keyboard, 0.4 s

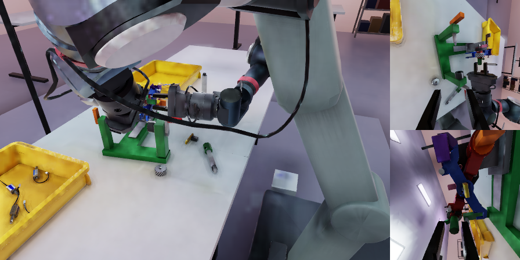R -134 385 774, -98 -1 21, -6 98 -21, 27. L -165 334 583, -2 77 63, 30 -60 74, 43. Camera 538, 0 54 84, 100 1 0

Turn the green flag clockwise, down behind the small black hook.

R> i44 l10 L> d1 r1 s10 k1
